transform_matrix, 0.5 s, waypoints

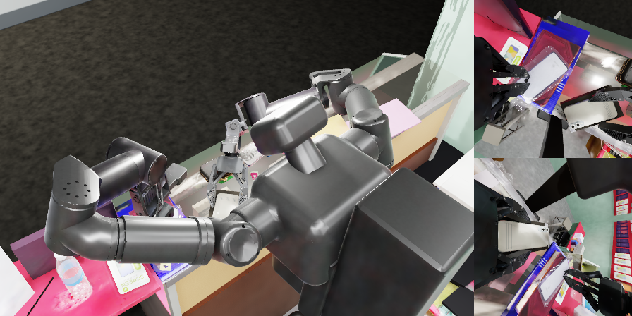R 268 25 33, -51 58 -64, 75 66 0, 74. L 279 248 64, 0 0 -100, -94 -35 0, 13. Camera -377 522 1153, 52 -43 -74, -64 -77 0
right matrix: -0.427 0.749 -0.507 0.268 0.479 0.663 0.576 0.025 0.767 0.004 -0.642 0.033; gripper: 0.074
left matrix: 0.355 -0.935 -0.002 0.279 -0.935 -0.355 0.003 0.248 -0.003 0.001 -1.000 0.064; gripper: 0.013

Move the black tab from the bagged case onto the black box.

right matrix: -0.434 0.741 -0.512 0.267 0.477 0.671 0.567 0.025 0.764 0.002 -0.645 0.062; gripper: 0.062
left matrix: 0.356 -0.934 0.005 0.280 -0.934 -0.356 0.003 0.249 -0.001 -0.006 -1.000 0.079; gripper: 0.003
